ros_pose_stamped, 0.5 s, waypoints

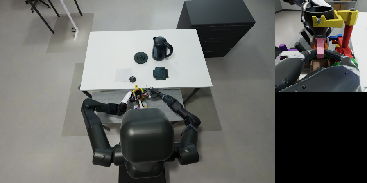R 463 -36 59, -20 94 -26, 98 21 -1, 12, tips 0 103 165, -2 139 179, -10 98 117, -31 99 119, -48 100 120. L 444 31 64, 7 -83 -55, 99 11 -5, 31, tips -7 111 158, -6 166 167, 8 110 110, 33 113 109, 41 114 111. Camera 40 24 1092, 40 1 -92, -2 -100 -2
right_pose: {position: {x: 0.4628, y: -0.0361, z: 0.0593}, orientation: {x: -0.503, y: -0.616, z: -0.380, w: 0.473}}
right_gripper: {position: 0.0117}
right_thumb: {thumb_x: -0.0004, thumb_y: 0.1026, thumb_z: 0.1649}
right_index: {index_x: -0.0019, index_y: 0.1394, index_z: 0.1791}
right_middle: {middle_x: -0.0096, middle_y: 0.0977, middle_z: 0.1170}
right_ring: {ring_x: -0.0306, ring_y: 0.0989, ring_z: 0.1189}
right_little: {little_x: -0.0478, little_y: 0.1004, little_z: 0.1204}
left_pose: {position: {x: 0.4439, y: 0.0311, z: 0.0641}, orientation: {x: 0.577, y: 0.666, z: -0.331, w: 0.337}}
left_gripper: {position: 0.0307}
left_thumb: {thumb_x: -0.0068, thumb_y: 0.1106, thumb_z: 0.1580}
left_index: {index_x: -0.0064, index_y: 0.1663, index_z: 0.1674}
left_middle: {middle_x: 0.0078, middle_y: 0.1095, middle_z: 0.1096}
left_ring: {ring_x: 0.0327, ring_y: 0.1127, ring_z: 0.1093}
left_little: {little_x: 0.0413, little_y: 0.1143, little_z: 0.1109}

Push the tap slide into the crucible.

right_pose: {position: {x: 0.4609, y: -0.0324, z: 0.0594}, orientation: {x: -0.501, y: -0.615, z: -0.376, w: 0.479}}
right_gripper: {position: 0.0000}
right_thumb: {thumb_x: -0.0003, thumb_y: 0.1019, thumb_z: 0.1653}
right_index: {index_x: -0.0019, index_y: 0.1391, index_z: 0.1789}
left_pose: {position: {x: 0.4439, y: 0.0284, z: 0.0639}, orientation: {x: 0.578, y: 0.664, z: -0.336, w: 0.334}}
left_gripper: {position: 0.0000}
left_thumb: {thumb_x: -0.0068, thumb_y: 0.1105, thumb_z: 0.1580}
left_index: {index_x: -0.0064, index_y: 0.1660, index_z: 0.1674}
